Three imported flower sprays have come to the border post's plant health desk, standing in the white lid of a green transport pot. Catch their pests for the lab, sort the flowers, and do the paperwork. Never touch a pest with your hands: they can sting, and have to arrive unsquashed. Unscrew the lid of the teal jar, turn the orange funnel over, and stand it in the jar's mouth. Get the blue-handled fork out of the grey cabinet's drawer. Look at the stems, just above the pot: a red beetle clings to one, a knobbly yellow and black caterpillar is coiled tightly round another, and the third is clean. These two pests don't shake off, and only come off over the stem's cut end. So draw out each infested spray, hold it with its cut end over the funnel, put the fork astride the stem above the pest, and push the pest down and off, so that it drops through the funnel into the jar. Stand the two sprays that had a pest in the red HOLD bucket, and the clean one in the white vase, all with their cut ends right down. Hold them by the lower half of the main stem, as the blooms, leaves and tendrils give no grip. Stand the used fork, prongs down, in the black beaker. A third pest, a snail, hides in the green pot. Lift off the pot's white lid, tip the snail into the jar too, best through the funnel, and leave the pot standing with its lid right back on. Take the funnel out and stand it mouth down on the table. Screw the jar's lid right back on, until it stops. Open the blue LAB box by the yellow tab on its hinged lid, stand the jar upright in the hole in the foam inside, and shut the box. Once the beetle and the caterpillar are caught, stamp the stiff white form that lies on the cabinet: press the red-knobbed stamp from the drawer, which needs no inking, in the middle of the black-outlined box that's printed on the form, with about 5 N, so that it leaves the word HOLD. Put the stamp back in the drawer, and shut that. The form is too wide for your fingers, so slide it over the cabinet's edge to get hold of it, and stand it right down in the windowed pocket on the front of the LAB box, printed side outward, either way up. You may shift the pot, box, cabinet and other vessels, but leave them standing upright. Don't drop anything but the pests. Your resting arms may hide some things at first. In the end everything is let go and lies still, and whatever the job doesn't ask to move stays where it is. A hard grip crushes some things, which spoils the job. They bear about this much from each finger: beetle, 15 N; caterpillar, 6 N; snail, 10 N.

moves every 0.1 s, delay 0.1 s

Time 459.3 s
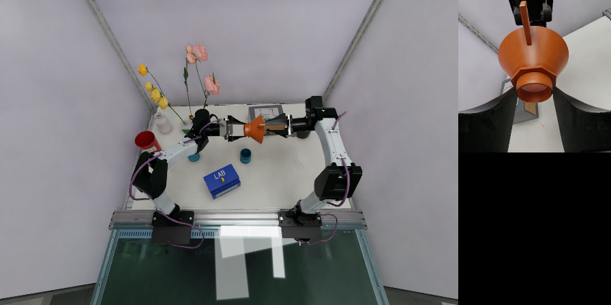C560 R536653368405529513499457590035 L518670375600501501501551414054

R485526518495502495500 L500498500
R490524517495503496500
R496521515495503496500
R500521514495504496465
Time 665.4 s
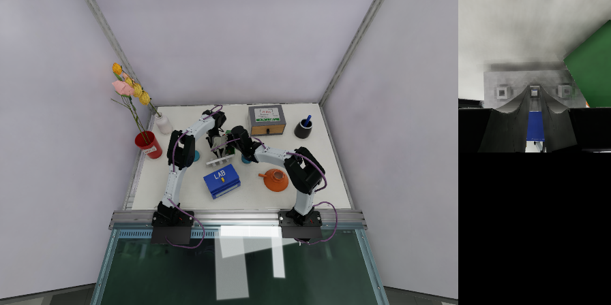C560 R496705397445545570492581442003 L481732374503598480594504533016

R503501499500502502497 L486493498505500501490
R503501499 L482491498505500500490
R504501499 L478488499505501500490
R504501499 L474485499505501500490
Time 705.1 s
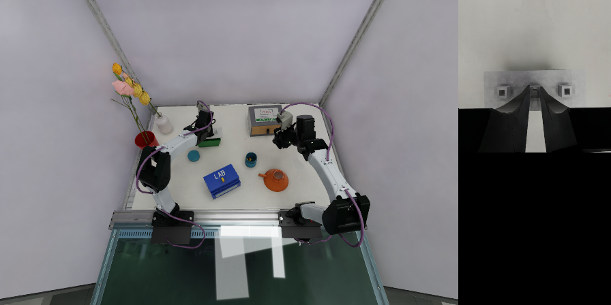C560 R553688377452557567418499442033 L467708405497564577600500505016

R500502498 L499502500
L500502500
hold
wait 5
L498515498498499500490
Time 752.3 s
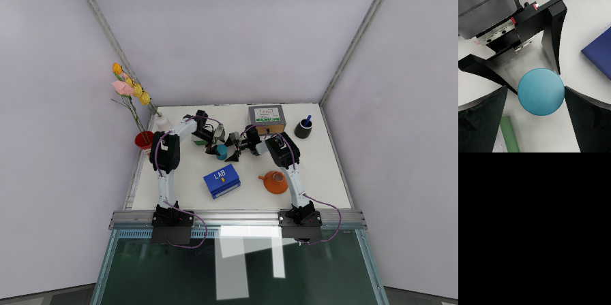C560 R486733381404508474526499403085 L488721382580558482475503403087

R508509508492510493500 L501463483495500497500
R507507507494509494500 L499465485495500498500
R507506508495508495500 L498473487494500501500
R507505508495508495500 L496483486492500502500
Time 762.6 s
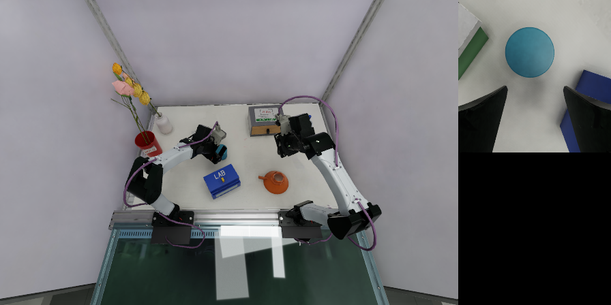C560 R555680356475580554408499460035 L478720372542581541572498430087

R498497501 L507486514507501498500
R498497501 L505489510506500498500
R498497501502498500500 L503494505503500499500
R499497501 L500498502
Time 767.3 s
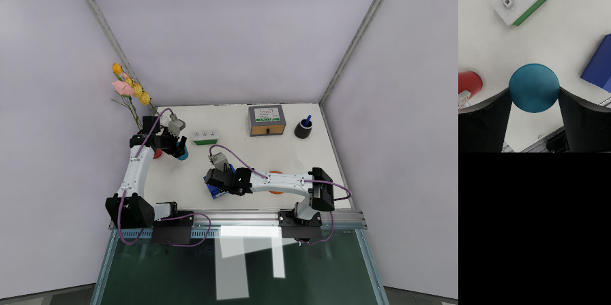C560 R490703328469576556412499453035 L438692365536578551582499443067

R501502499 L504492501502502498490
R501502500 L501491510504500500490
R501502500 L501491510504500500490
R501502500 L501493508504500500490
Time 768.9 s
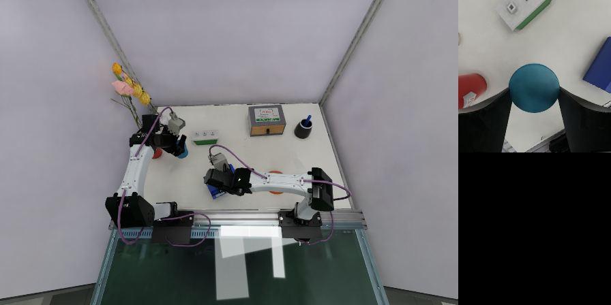C560 R489703328468577556412498453035 L437690367535577553582502443067

R504502501 L501498500
R503501501 L501498499
R502501501 L501498499
R502501502 L501498499
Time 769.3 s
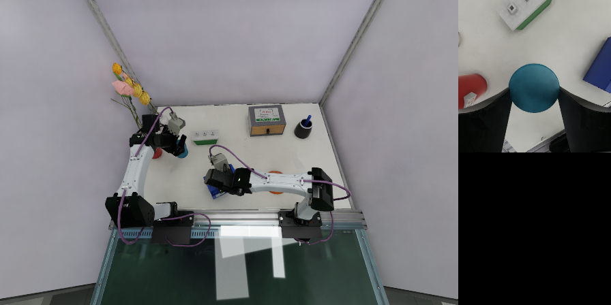C560 R490703327469577555412498453035 L437690367535577553582502443067

R501500502 L501498499
R501500502 L501498499
R501500502 L501498499
R501500502 L501498499
R501500502 L501498499
R501500502 L501498499
L501498499
L501498499
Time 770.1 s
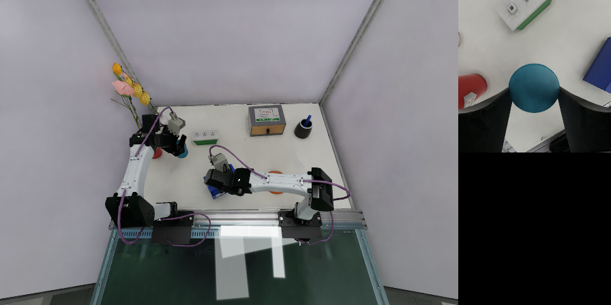C560 R490703328470577556412499453035 L437690367535577553582502443067

L502498499
L502499499
L502499499
R503510505500500498500 L501499499
R506521510500500495500
R505524514500501495500
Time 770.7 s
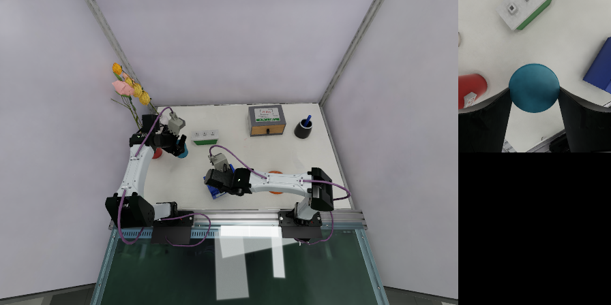C560 R490703328470577556411500454035 L437690367535577553582502443067

R503525515501500496500
R500521515 L502499499
R498517514
R499514510
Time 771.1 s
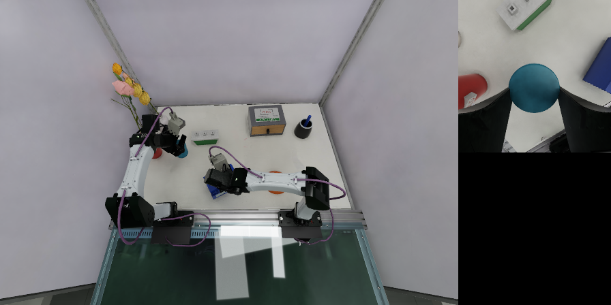C560 R490708331473578557411502455035 L437690367535577553582502443067

R502514508
R504514505499499496500
R505514504499499496500
R506514503499499496495
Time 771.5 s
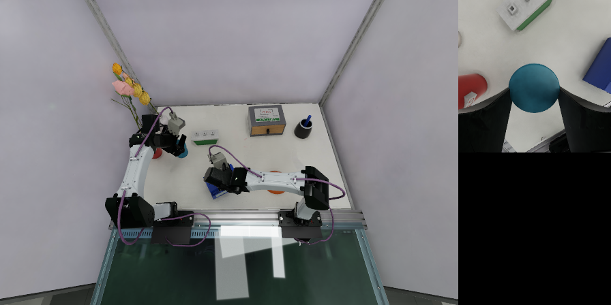C560 R489708332471576558411500455035 L438690367535577554582502443067

R506514503499499496495
R506514503499499495495
R507514503499499495495
R507514503499499495495
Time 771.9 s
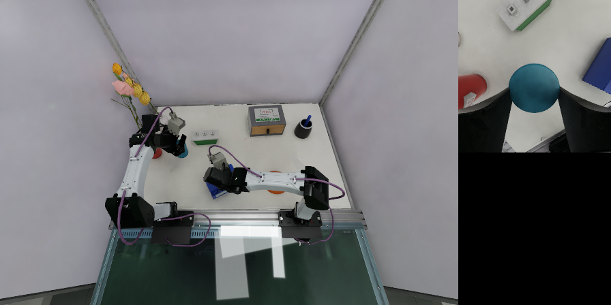C560 R488708332470576558411500455030 L438690367535577553582502443067

R508514503499499495495
R509514503499499495495
R509514502499499494495
R509514502499499494495
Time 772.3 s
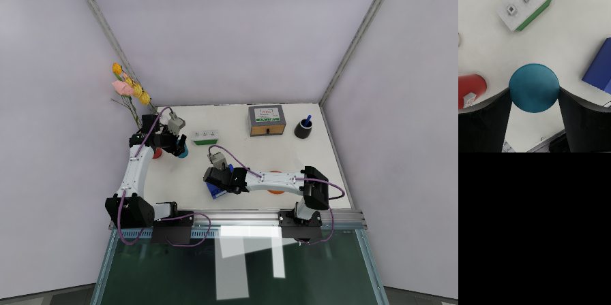C560 R488708332470576558411499455023 L438689367536577553582502443067

R509514502499499494495
R509514502499499494495
R509514502498499494495
R509514502498499494495
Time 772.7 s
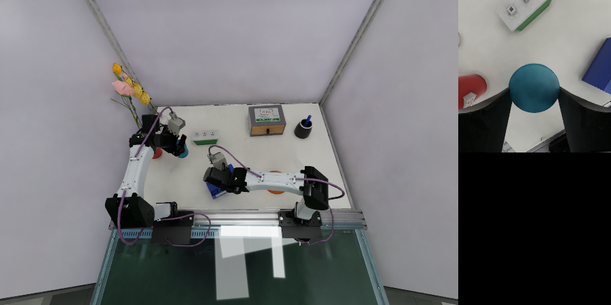C560 R488708333470576558411500455017 L438689367536577553582502443067

R509514501498499494495
R509514501498499494495
R509514501498499494495
R509514501498499495495
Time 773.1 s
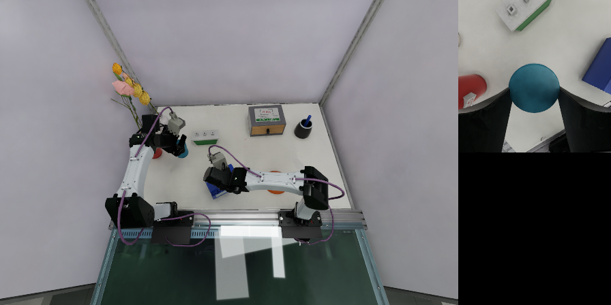C560 R488708333470575559411500455012 L438689367536577553582502443067

R509514500498499495495
R508514500498498495495
R508514500498498495495
R508514500498498495495
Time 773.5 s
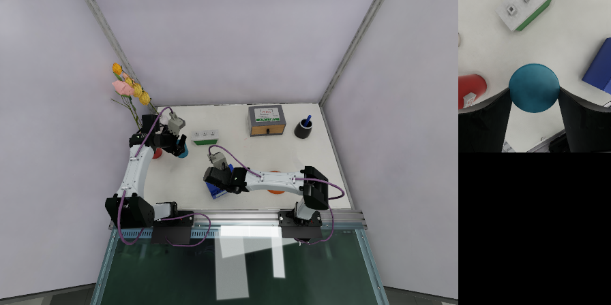C560 R488708333471575559411500455010 L438689367536577553582502443067

R503508497497498498509
R498502494497498500500
R502498499497498497500
R506495505496499494500
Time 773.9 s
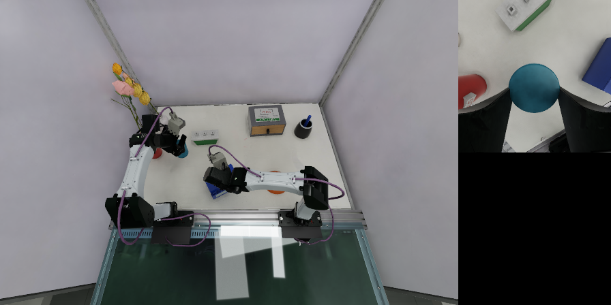C560 R488708333471575559411500455010 L438689367536577553582502443067

R504490508495499493500
R502485511495498493500
R500482514495499495500
R497478515495499497500
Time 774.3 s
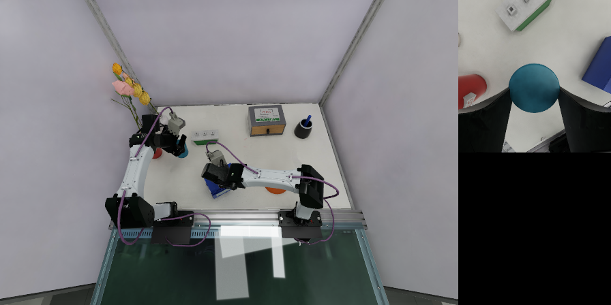C560 R488708335475580555411503455011 L438689367536577553582502443067

R495477518496499498500
R493476519496499499500
R492476520496499499500
R490477520495499500500
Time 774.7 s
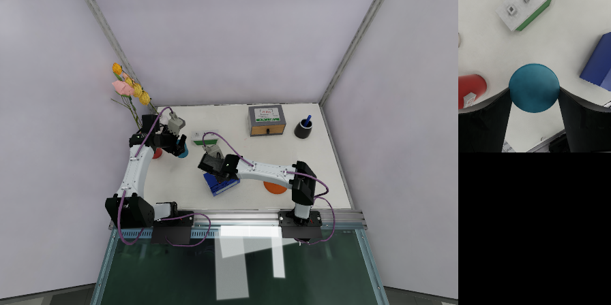C560 R487706339480585549411505454011 L438689367536577553582502443067

R489478520495499500500
R489480520494499500500
R488482520494499500500
R488485520493499500500
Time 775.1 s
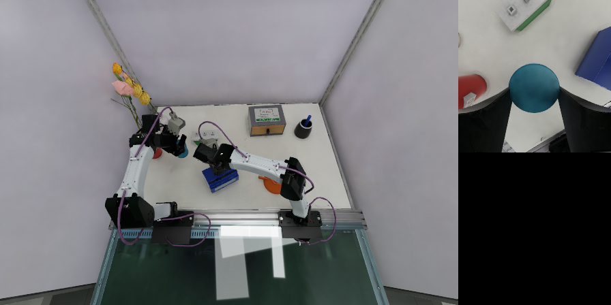C560 R485703344484589543411506455011 L438689367536577554582502443067

R489488519492499500500
R490492517491499499500
R491495516491499498500
R492499515490499498500
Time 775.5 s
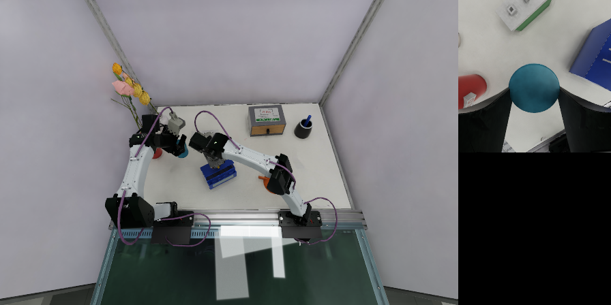C560 R481702351487593535411505455011 L438689367536577554582502443067

R496500509492499499500
R499500503494499500500
R503499497496499500500
R502497498
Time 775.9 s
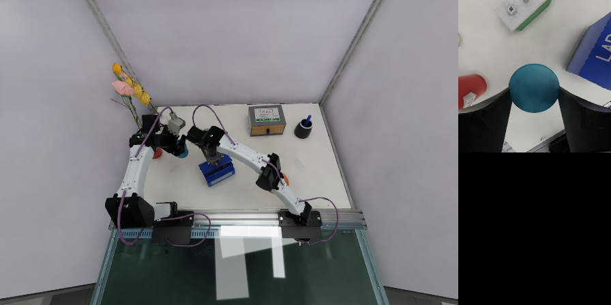C560 R479703354489595529411504454011 L438690367536577553582502443067

R493493499500499504500
R487491497501499507500
R487491498501499507500
R488491498501499507500
R489491500501500507500
R489491500501500507500
R489491500501500506500
R489491500501500507500
R489491500501500507500
R489491500501500507500
R489491500501500506500
R489491500501500506500
R489491500501500506500
R489491500501500506500
R489491500501500506500
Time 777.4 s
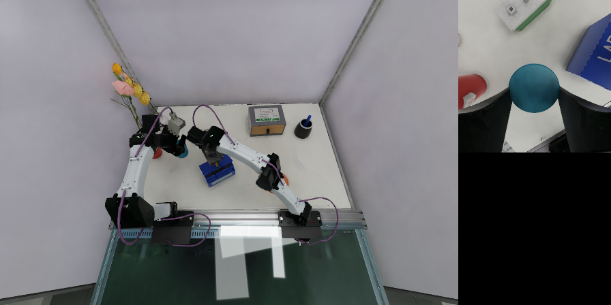C560 R480703353490595528411504454011 L438690367536577553582502443067

R490491500501500506500
R492492499501500505500
R494494498500500504500
R494494498500500504500
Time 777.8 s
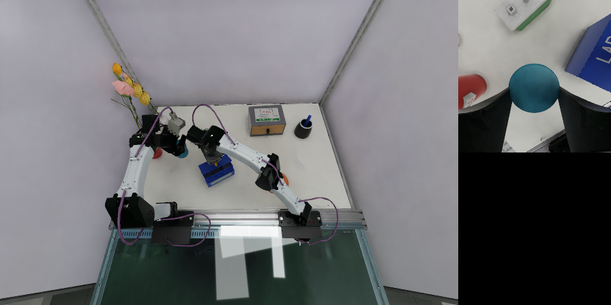C560 R478702354488595529411502454010 L438690367536577553582502443067

R494494498500500504500
R494494498500500504500
R495494498500500504500
R494494498500500504500
R495494499500500504500
R495494499501500504500
R495494499501500504500
R495494499501500504500
R496494499500500503500
R497494498
R498495498
R498494498
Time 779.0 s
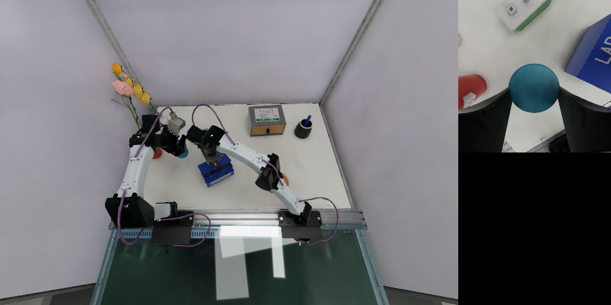C560 R478702354486595529411501454010 L438690367536577553582502443067

R498495499
R498495499
R498495498
R499495498
R499495498
R499496498
R499496498
R499496498
R499496498
R499496498
R500496498
R500496498500500501530
R500497498500500501530
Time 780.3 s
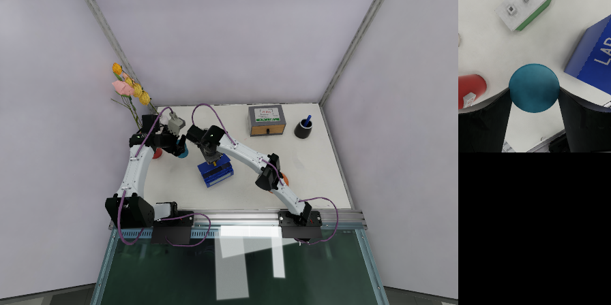C560 R477702354485595529411500454014 L438690367536577553582502443067

R502497498500500500522
R504498497
R507498496
R507498496
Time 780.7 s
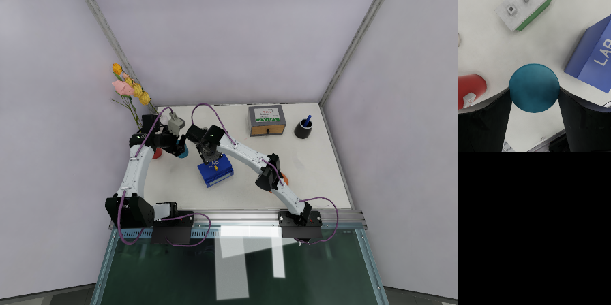C560 R475701354483594530411498454039 L438690367536577553582502443067

R507498496
R510493508505501498500
R513488521510502499500
R509480523515501502500
R506473521518500503500
R506464519520500505500
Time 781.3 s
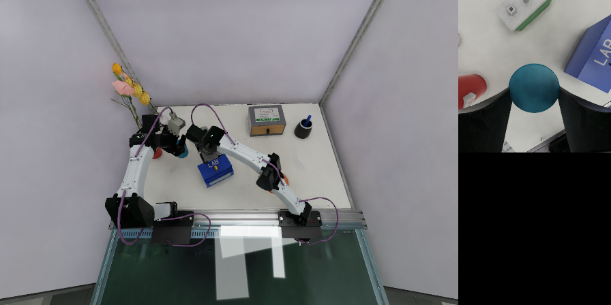C560 R474701357481592535411498455039 L438690367536577553582502443067

R507458519521500506500
R520466516515500504500
R530474513510499503500
R547481511506499500500
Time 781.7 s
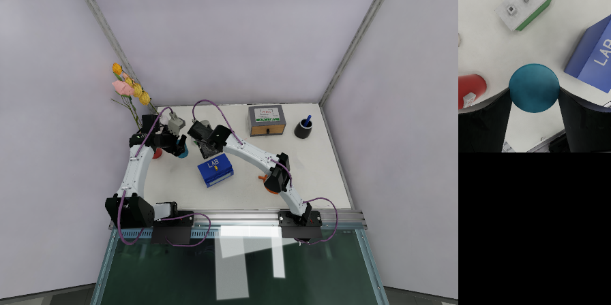C560 R474692361473584547411497455039 L438690367536577553582502443067

R559483512504500499500
R566481513503500499500
R567478511
R572484508502500499500
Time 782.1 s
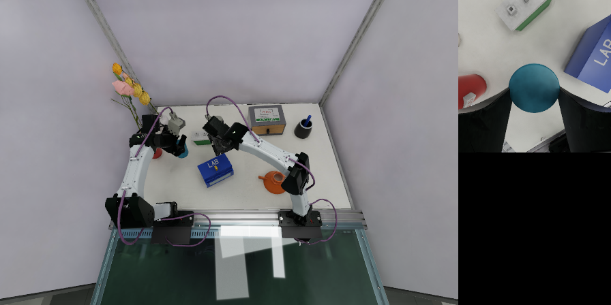C560 R490687364473582550410497456039 L438690367536577553582502443067

R577493507501500498500
R584502507501502498508
R585505508502503499508
R583506508503503499512
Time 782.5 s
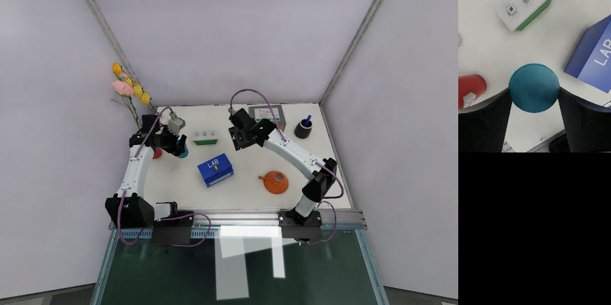C560 R513683367474581553408495461044 L438690367536577553582502443067

R580505508504502500507
R578504509506502499510
R578506508506502498506
R577506507507501497505
